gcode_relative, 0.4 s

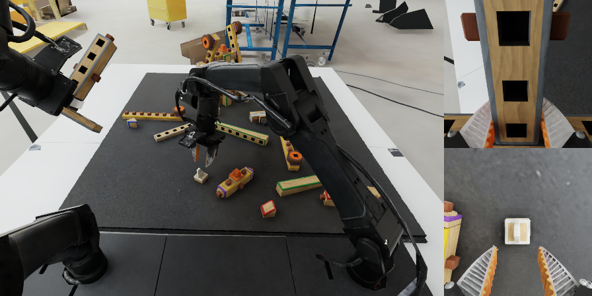R 307 71 75, -22 13 -97, 53 85 -1, 38. L 209 318 322, 72 3 -70, -32 -88 -36, 31. Camera -218 11 557, 77 0 -64, 1 -100 1

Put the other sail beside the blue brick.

T1 G91 G1 X-3.7 Y1.4 Z-17.9 A0.0 B-0.4 C-0.4 S38.1
T2 G91 G1 X0.0 Y0.0 Z0.0 A0.0 B0.0 C0.0 S19.5
